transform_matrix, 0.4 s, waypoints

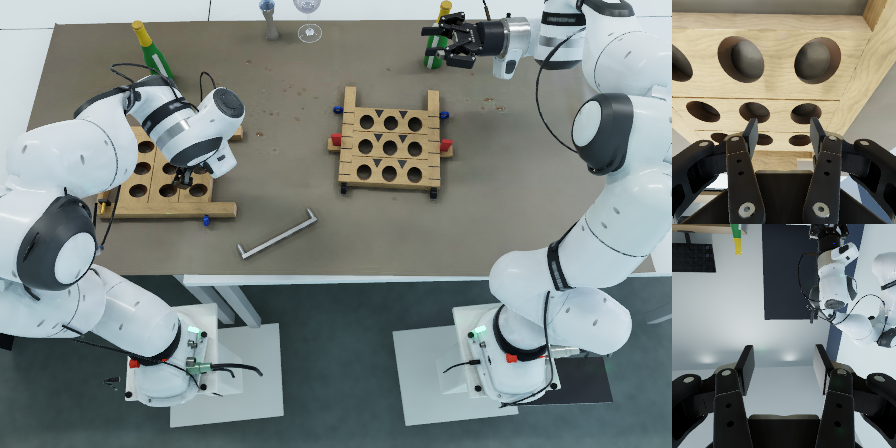R 580 -213 281, -9 99 7, -100 -9 -3, 54. L 376 387 68, 2 55 -83, -100 0 -2, 54. Camera -228 -16 1160, 39 1 -92, -1 -100 -2
right matrix: 0.020 -0.995 -0.094 0.580 0.073 -0.092 0.993 -0.213 -0.997 -0.027 0.071 0.281; gripper: 0.054
left matrix: 0.011 -1.000 0.016 0.376 -0.832 -0.001 0.554 0.387 -0.554 -0.020 -0.832 0.068; gripper: 0.054

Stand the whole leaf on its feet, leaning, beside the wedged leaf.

right matrix: -0.004 -0.996 -0.093 0.577 0.072 -0.093 0.993 -0.211 -0.997 -0.002 0.072 0.281
left matrix: -0.002 -1.000 0.006 0.381 -0.817 0.005 0.577 0.392 -0.577 -0.004 -0.817 0.065
